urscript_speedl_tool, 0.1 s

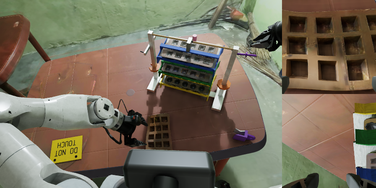R 355 562 584, -47 75 47, -59 13 -79, 29. L -99 794 330, 57 82 -5, -9 0 -100, 82. Camera 851, -12 82 56, 99 14 0

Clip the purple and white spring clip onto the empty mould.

speedl(in_tool([0.125, 0.087, 0.030, -0.16, 0.34, 0.07]), a=5) # right
rq_move(161) # right
speedl(in_tool([0.000, 0.000, 0.000, 0.00, 0.00, 0.00]), a=5) # left
rq_move(0) # left
